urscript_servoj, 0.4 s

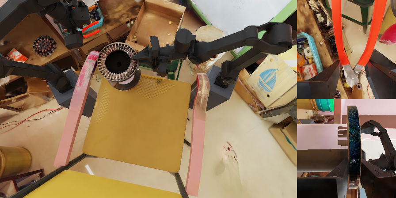R joints 19 82 33 47 -18 -92, 23 25 292, -13 99 -4, -3 3 100, 11. L joints 15 69 74 -82 0 39, 158 248 279, 17 -15 -97, -98 -13 -15, 36. Camera -294 -11 903, 25 -1 -97, -3 -100 0
servoj([0.3254, 1.4323, 0.5810, 0.8122, -0.3061, -1.6033]) # right
rq_move(221) # right
servoj([0.2672, 1.2058, 1.2941, -1.4266, -0.0049, 0.6840]) # left
rq_move(149) # left

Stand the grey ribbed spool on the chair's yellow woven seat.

servoj([0.5415, 1.6375, 0.6737, 0.9016, -0.3724, -1.5988]) # right
rq_move(255) # right
rq_move(255) # left
